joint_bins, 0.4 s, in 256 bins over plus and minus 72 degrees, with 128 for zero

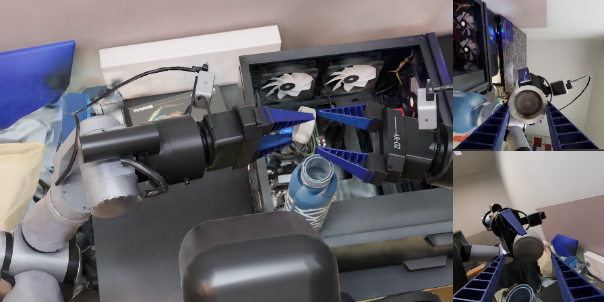R joints 3 -58 -31 -123 -149 59 -132, 313 -172 496, 34 93 16, 91 -28 -31, 71. L joints -60 27 -14 -124 76 65 0, 322 -142 502, 18 -97 -18, 2 -18 98, 52. Camera -70 30 1332, 41 -7 -91, -16 -99 0

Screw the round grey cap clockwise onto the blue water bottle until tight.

127 127 130 127 129 125 129 172 128 128 128 128 128 128 128 27
